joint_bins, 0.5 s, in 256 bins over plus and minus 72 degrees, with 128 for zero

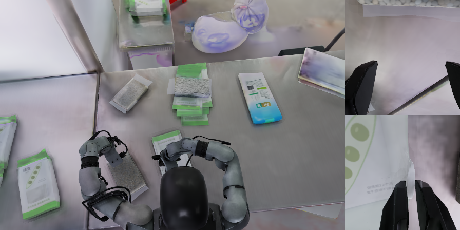R joints -93 -21 76 20 -23 -35 56, 239 85 51, -4 35 -94, -20 92 35, 8. L joints -77 74 -61 41 41 -62 -47, 322 302 64, 26 5 -96, -48 87 -8, 65. Camera -17 29 1001, 46 0 -89, -5 -100 -2

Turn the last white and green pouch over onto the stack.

132 131 125 132 123 126 128 0 128 128 128 128 128 128 128 206
